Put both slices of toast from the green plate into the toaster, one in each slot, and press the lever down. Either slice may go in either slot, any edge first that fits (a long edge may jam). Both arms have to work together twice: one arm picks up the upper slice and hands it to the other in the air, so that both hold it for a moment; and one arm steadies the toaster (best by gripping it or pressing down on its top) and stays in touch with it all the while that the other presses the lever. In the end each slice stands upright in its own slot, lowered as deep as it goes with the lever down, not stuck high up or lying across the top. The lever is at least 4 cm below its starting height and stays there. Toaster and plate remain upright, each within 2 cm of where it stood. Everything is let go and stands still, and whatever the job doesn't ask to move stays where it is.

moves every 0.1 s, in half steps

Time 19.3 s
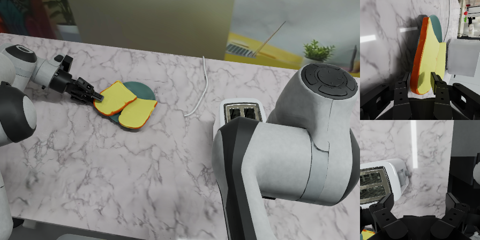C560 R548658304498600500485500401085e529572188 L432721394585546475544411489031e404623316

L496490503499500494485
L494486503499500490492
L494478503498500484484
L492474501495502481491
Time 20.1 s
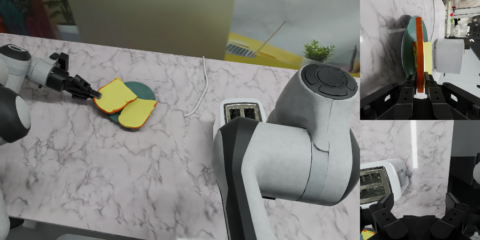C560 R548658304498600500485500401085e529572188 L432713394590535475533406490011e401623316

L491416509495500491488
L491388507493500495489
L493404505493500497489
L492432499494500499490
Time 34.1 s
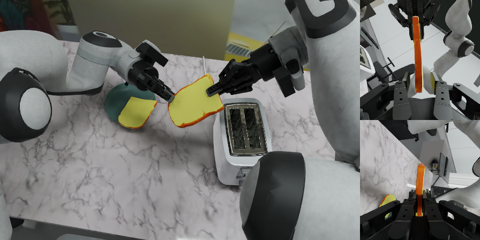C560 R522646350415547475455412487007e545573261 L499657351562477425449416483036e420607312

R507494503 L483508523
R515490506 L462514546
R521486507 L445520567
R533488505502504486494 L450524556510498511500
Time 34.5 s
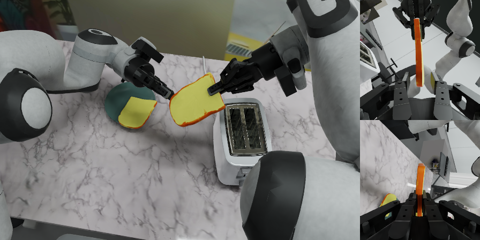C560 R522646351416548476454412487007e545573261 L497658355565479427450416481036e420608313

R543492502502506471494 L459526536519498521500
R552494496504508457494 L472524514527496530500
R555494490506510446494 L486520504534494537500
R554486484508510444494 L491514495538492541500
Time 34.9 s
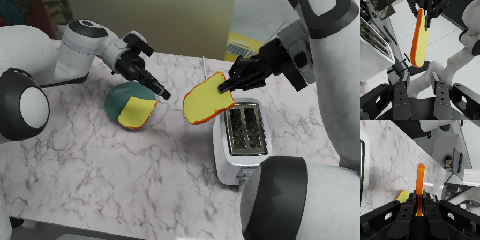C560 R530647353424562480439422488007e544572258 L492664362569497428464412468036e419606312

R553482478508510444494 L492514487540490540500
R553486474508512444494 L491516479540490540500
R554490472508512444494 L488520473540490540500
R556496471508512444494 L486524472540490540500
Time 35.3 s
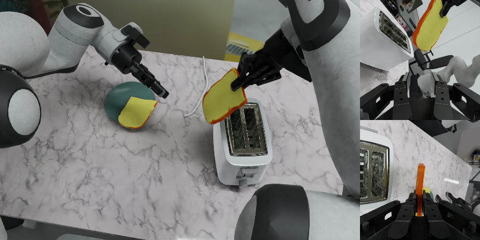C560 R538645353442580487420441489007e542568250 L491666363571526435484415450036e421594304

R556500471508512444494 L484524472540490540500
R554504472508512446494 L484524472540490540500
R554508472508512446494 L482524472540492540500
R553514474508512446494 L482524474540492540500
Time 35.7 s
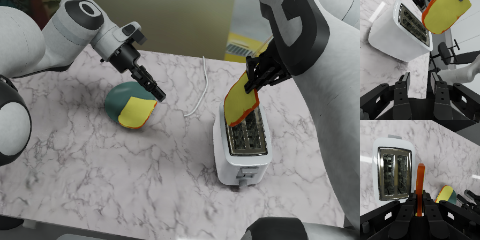C560 R546646353464593493407463493007e539566243 L490669363567552447505426433036e425582292

R553518474508512444494 L480522475538492539500
R551526474510510444494 L480522475538490539500
R549530474510510444494 L478522475536488541500
R535520475508506460494 L478522475537488543500
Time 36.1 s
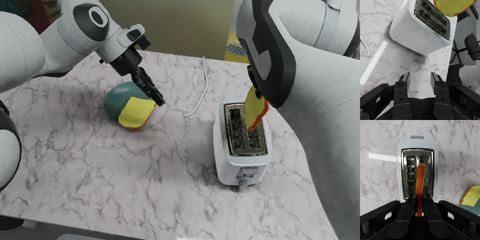C560 R553651352488599497401488498007e538565238 L488673363558573463521444420036e428574281

R521508477506504475494 L478522475535486543500
R513496480504502485494 L480520477535486541500
R514490484504500489494 L480520477535486541500
R512488486504500489494 L478522477535486541500
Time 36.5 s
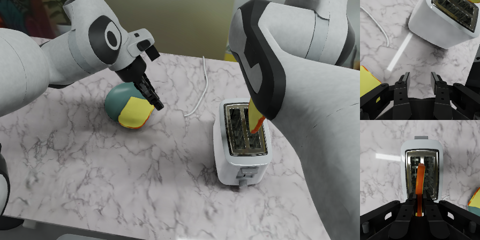C560 R554652351493600498400493499006e537565236 L486676363542589483536466413036e431569269

R512490486504500489494 L480522477535486541500
R508492485503500491494 L480522477536486541500
R502494488 L481522479536486539500
R503498491 L481522479536484539500
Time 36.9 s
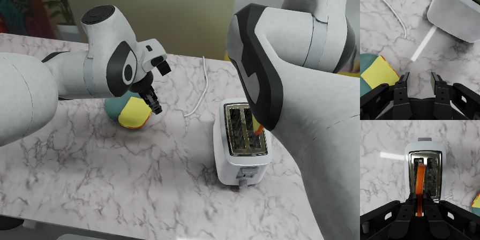C560 R555651349497600499400496498006e537564233 L484680363523597503546492412036e432567261

R504500497 L481524481536484537500
R504502501 L481524481536484537500
R505504503 L483524482536486537500
R503502506 L483526482536486535500
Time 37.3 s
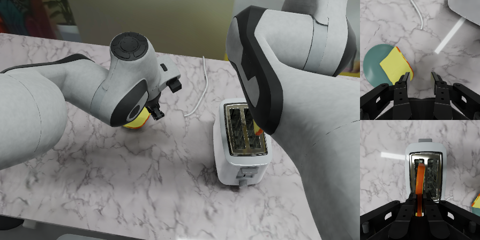C560 R555651348497600499400497499006e536564232 L482684362501597523551520416036e433566258

R501502506 L483524484536486535500
R501502506 L482526487535486533500
R501502506 L482526491535484533500
R501502506 L483530494533484531500
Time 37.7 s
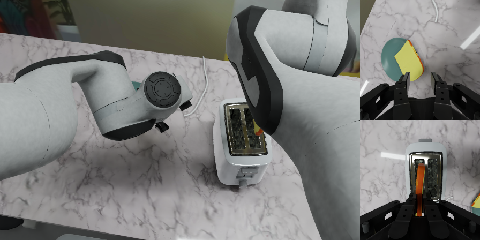C560 R555651348497600499400497499006e536564232 L481686361484590540549542424036e434566257

R501502506 L483530496529486530500
R501502506 L488530500522488527500
R501502506 L490528503520488523500
R501502506 L493526507520488523500
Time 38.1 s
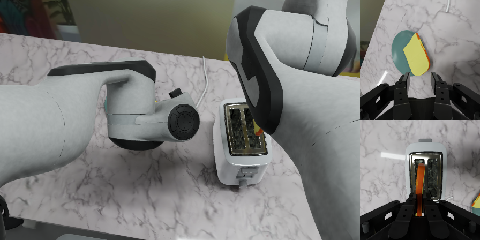C560 R555651348497600499400497499006e537564233 L478690359468580552545560435036e436567260

R501500506 L496524511522488523500
R501498504 L500522510519490519500
R501498504 L503518510514492514500
L503512510509494507500
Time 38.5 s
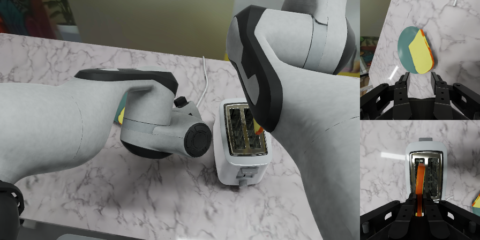C560 R555651349497600499400497499006e537564233 L478693359460572556542569441036e438568264

L500506512505496505500
L498502512505496503500
L496502511505496503500
L498504510505496503500
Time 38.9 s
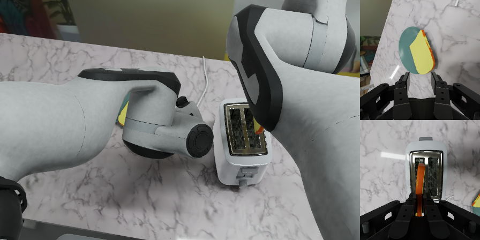C560 R555651349497600499400497499006e537564234 L478693359459572557542570442036e439569265

L499506508
L503506504
L502506502
hold
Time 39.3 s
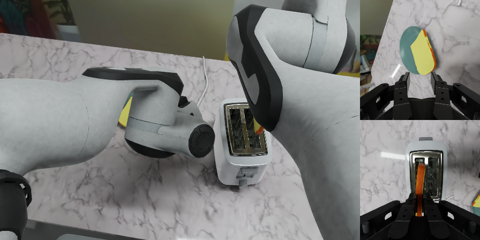C560 R555651349497600499400497499006e537564234 L478694360458571557542571443036e439569266

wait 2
L500496498
L500496498
L498496498
L498496498
L498496498
L498496498
L498496498
L498496498
L498496498
L498496498
L498496498
L498496498
hold
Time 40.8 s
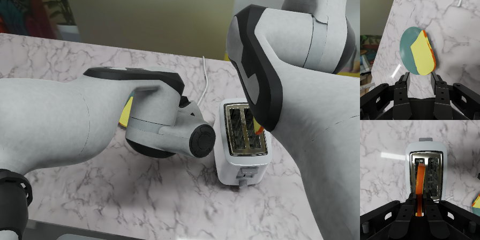C560 R555651349497600499400497499006e537564234 L478693361458570557542571444036e439569267

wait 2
L497502496
L497502496
R498508500500498502494 L492530503509500509500
R498516500500494502494 L489558508520500515500
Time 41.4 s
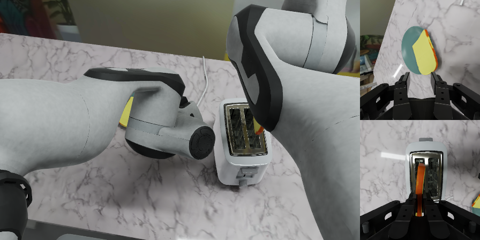C560 R555651349497600499400497498006e537564234 L476693361456567560540574446036e440570267

R496518501500494502494 L495566507520500513500
R496532503 L501594508518500515500
R496544503500494502494 L500606516521498517500
R497542505 L501590522518498513500
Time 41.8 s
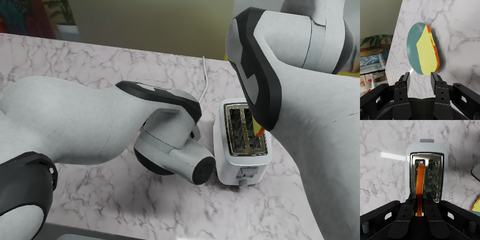C560 R555654349497600497400497495006e537564234 L474702360451554568533584457036e444574275

R497556507 L506594525516498510500
R497568507 L505594532514498510500
R497578507 L501590534511498508500
R495586505 L501590532507498505500
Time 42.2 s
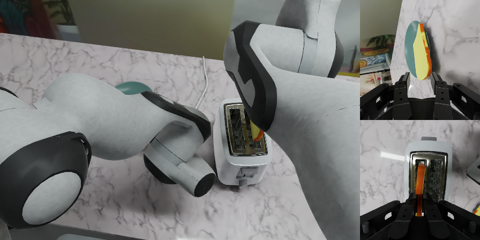C560 R555660349497600497400497493006e537565237 L473710362448546572528589463036e449581284

R495574505 L504570526
R495560505 L505550521
R495540505 L507530517
R495528507 L508518515
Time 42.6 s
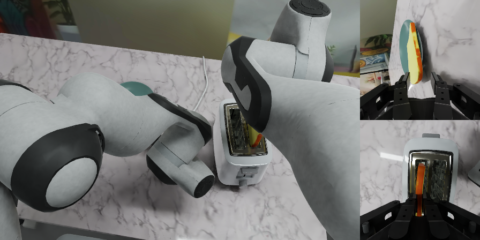C560 R555670349497600496400497493006e537565240 L472717364447545572528589464036e452586289

R495518507504502501521 L508516511
R495514507504502501521 L507518509
R495512505504502501521 L505518507
R495512505506502501512 L503518506
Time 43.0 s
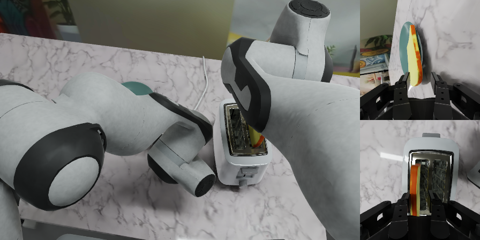C560 R555670349497600497400497493027e538565240 L473718365447545572528589464036e452587290

R495512505 L501514504
R494510503 L500508502
R494508501
R494504501 L502496500
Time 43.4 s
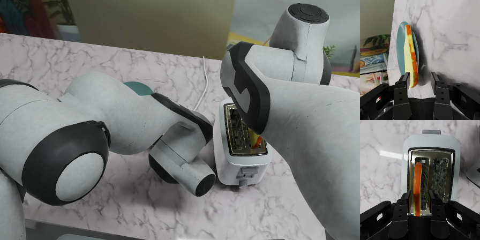C560 R555672349497600499400497494027e538565240 L473720365447545572528589464036e453588292

R496500501 L500494500
R496498501 L500494498
R496498501 L500494498
R498468500 L498494498
R498438500 L498494498
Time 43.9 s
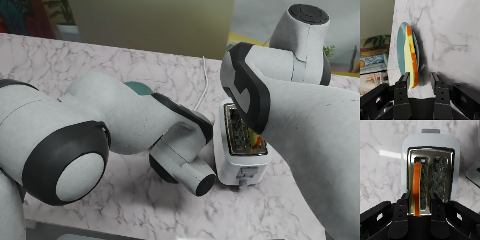C560 R555671350497600499400497494027e537565240 L473720366447545572528589464036e453588292

R500408500 L498494498
R499416494 L498494498
R525424488 L498494498
R550436484 L498494498
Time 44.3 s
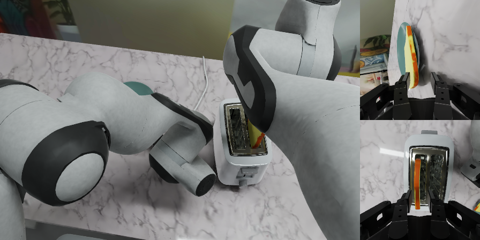C560 R556661351496600501400496494027e537565237 L474720366447545572528589464036e453588292

R566448482 L498496498
R584448481 L497498496
R590446480 L497500496
R584446481 L497500496
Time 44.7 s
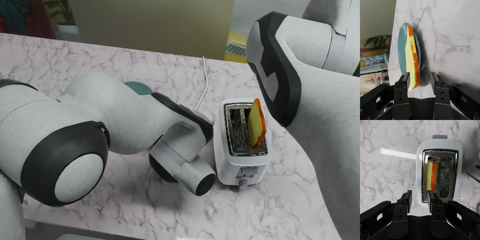C560 R566655350496600501400496495027e538565236 L474719366447545572528589465036e453588291

R584444481494498499500 L497500496
R586442483494498499500
R581448484494498499500
R585448485494498499500
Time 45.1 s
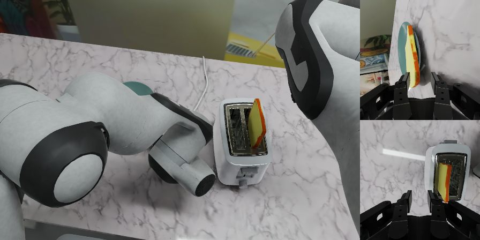C560 R577648348495600502400495495027e540565235 L473719365447545572528589464036e453588291

R585452487494498499500
R583456490494498499500
R564468494493498497500
R556474496491498497500
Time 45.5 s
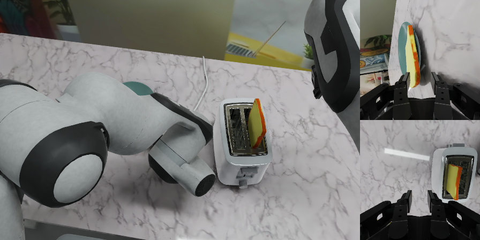C560 R586642346495600502400496495027e541565235 L473719365447545572528589465036e453588291

R548480497492498499500
R548480495492498499500
R548480495492498499500
R544482493492498499500
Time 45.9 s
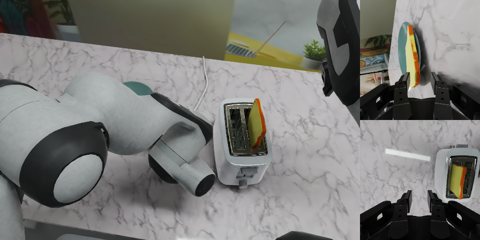C560 R592639346495600502400496495027e542565237 L473719365447545572528589465036e453588291

R538484494492498499500
R534484495494498499500
R534486495494498499500
R533486493494498499500
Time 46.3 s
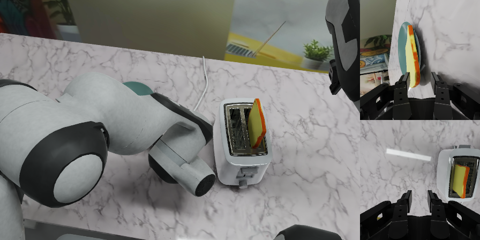C560 R595638346496600502400496494027e543565238 L473719365447545572528589465036e453588291

R529488492492498499500
R525490492492498499500
R521492495492498499500
R518494495492500499500
